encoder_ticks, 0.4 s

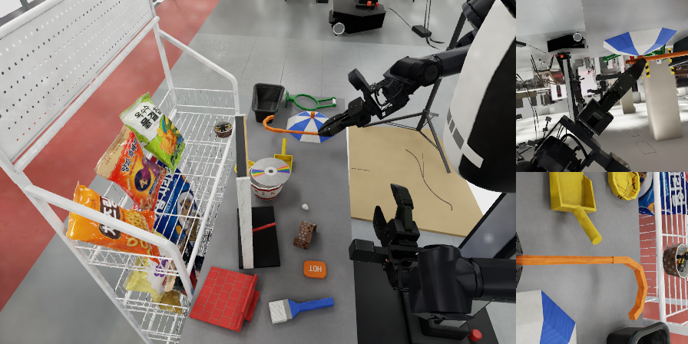R joints 44 -38 -6 -139 -52 32 -32, 335 -290 77, 75 -2 -66, -4 -100 -2, 8. L joints 25 5 4 -116 26 79 -69, 176 -17 107, 10 -99 -2, -14 -3 99, 94. Camera 433 588 763, 9 -69 -71, -99 -13 -1
2549,1615,1982,470,1455,2409,1685,8,2335,2106,2095,724,2344,2949,1260,94

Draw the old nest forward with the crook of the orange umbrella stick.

2585,1623,2012,522,1521,2340,1735,0,2335,2106,2095,724,2344,2949,1260,94
